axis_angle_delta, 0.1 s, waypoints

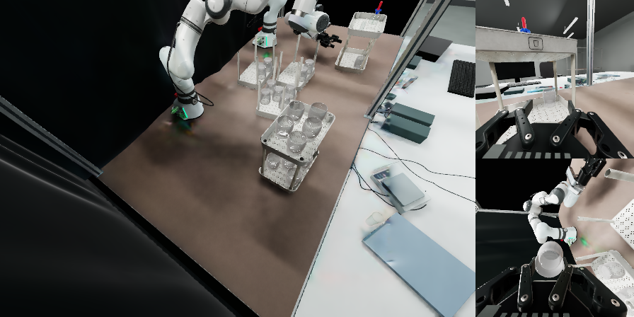R 356 138 382, -67 69 -26, 18 -19 -96, 59. L 587 520 124, 94 -33 -3, -33 -94 -7, 81. Camera 854 -1148 861, -37 44 -82, 83 56 -7

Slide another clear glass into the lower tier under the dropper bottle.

right position: -0.2 0.2 0.6; rotation: 0.62 0.75 0.22 0.7; gripper: 1.9
left position: -2.2 -0.9 2.0; rotation: 0.32 -0.78 -0.55 7.9; gripper: 8.2
